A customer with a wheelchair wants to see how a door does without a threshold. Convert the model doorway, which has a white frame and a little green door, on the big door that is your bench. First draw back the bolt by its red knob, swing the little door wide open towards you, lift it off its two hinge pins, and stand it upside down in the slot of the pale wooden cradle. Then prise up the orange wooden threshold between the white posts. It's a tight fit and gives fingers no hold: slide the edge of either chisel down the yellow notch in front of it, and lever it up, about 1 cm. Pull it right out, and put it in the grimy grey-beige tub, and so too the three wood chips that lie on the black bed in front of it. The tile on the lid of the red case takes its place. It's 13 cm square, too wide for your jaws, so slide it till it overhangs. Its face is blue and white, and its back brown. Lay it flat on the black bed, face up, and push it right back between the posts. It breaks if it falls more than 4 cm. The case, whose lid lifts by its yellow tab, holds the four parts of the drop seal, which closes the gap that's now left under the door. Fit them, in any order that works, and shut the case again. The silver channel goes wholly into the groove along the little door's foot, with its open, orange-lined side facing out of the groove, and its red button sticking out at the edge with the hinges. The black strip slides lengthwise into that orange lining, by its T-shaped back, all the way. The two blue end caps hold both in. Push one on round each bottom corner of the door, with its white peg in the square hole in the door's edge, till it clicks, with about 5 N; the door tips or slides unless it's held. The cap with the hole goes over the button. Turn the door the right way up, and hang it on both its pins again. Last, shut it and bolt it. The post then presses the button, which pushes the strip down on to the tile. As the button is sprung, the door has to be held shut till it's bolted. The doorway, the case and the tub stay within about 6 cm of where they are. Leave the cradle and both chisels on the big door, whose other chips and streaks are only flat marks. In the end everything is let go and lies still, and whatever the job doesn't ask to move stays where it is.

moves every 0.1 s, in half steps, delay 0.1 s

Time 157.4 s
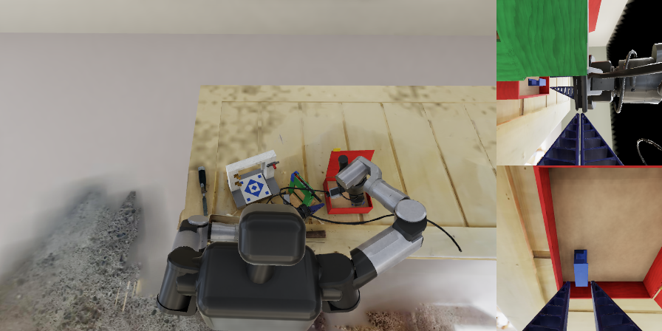C559 R617796382526596503495498600026e616703323 L575775370586499550500400498004e448761332

L484496522500488498500
L481498526500484498500
L479498529500482500500
L481496528498482498500
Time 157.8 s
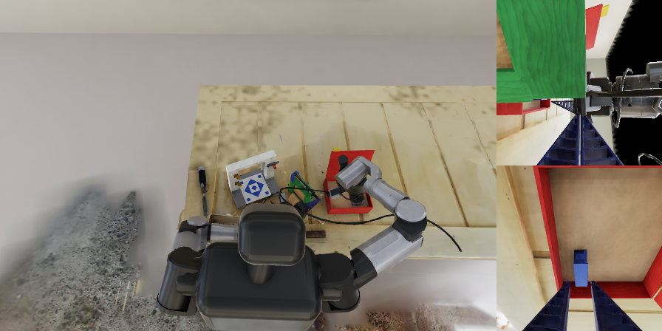C559 R617796382526596503495498600026e616703323 L571775375581499559500400497004e447762331

L481496526498484498500
L485498519500490500500
L489498514
L494498509
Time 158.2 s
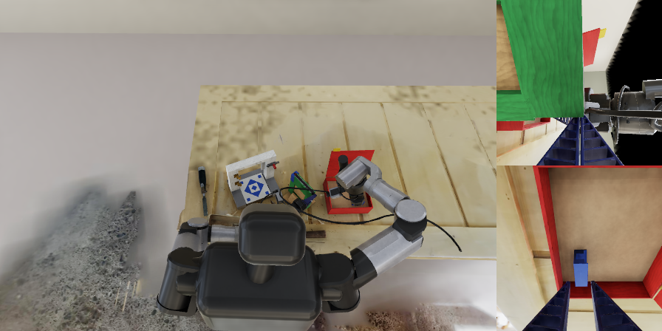C559 R617796382526596503495498600026e616703323 L568774380575499566500400498004e448763330

L497498505
hold
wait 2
R504520501 L499498504
R509540502 L495500507
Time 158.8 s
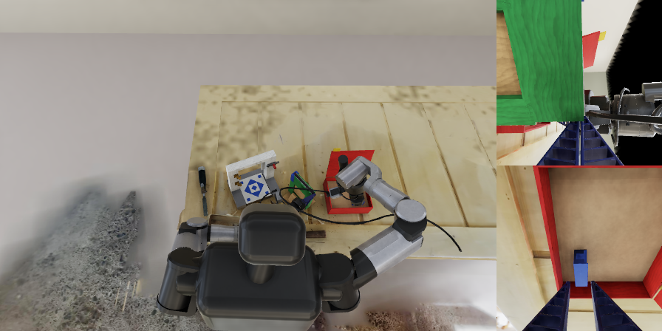C559 R617797383526596504495498600026e616704323 L567774380575499566500400498004e447763331

R513546495 L497500505
R513538495 L497500505
R510528498 L504500491
R507522497 L509500482500504500500
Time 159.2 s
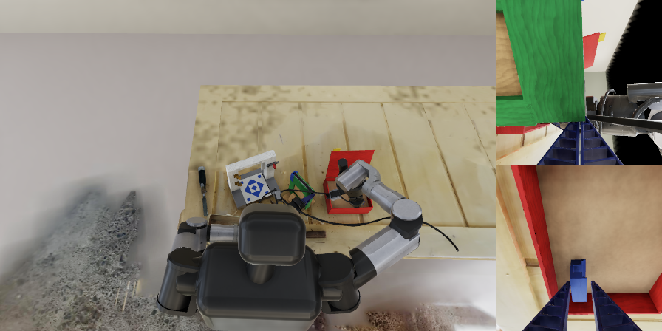C559 R619804383526596503495498600026e615707324 L567774381575499566500400498004e446762331

R506512497500500500473 L498502470498508498500
R503506495500500500473 L481504467500508500500
R503504495500500500482 L477504468500506500500
R503504495498500500482 L482502471500506500500
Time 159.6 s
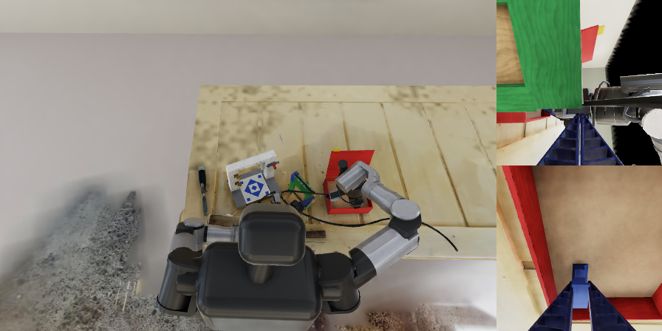C559 R620805383526596504495498600018e615707324 L564774375578499563500400498004e443763330

R503480495498500500482 L491502483
R501456496 L498502492
R501446504 L501502496
R500456502 L501502496
